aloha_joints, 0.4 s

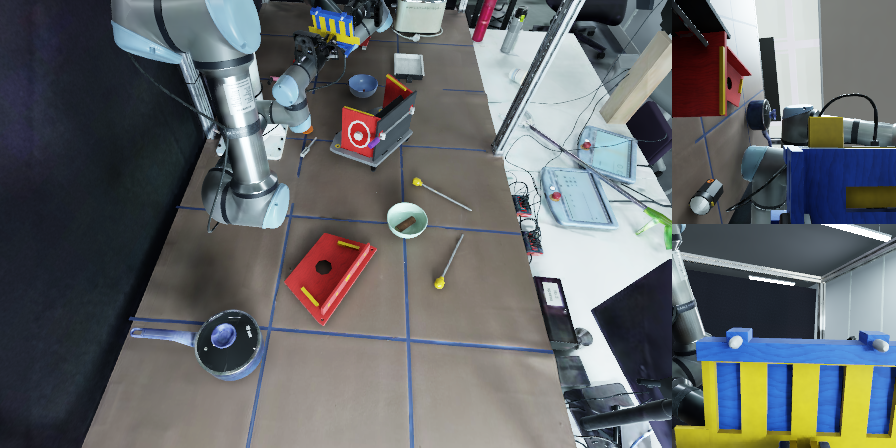R joints 11 -60 102 3 75 4, 307 67 386, 37 93 5, 93 -37 4, 22. L joints -44 -119 -90 -207 -137 -119, 343 111 369, -27 -94 -18, -9 -16 98, 9. Camera 404 -1125 1024, -3 57 -82, 100 7 1
[-0.773, -2.069, -1.567, -3.606, -2.390, -2.085, 0.10, 0.191, -1.054, 1.784, 0.052, 1.312, 0.061, 0.26]

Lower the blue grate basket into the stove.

[-0.773, -2.069, -1.567, -3.606, -2.390, -2.085, 0.00, 0.189, -1.053, 1.784, 0.052, 1.311, 0.059, 0.05]
